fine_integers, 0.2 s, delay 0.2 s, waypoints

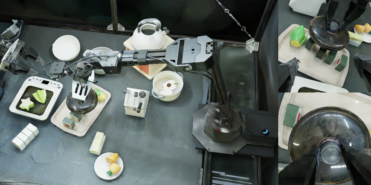R 4 42 122, 0 31 -95, 100 0 0, 25. L 55 195 188, -10 -93 -36, -94 -4 35, 63. Camera -675 -269 1219, 55 8 -83, 15 -99 0
378,4213,12225,-20540,-20494,-3277,2539,5537,19493,18771,16014,-12025,7111,6260

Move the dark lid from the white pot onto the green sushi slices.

-559,5086,11825,-20340,-20269,-3555,0,5443,19496,18830,16110,-12064,7040,6260
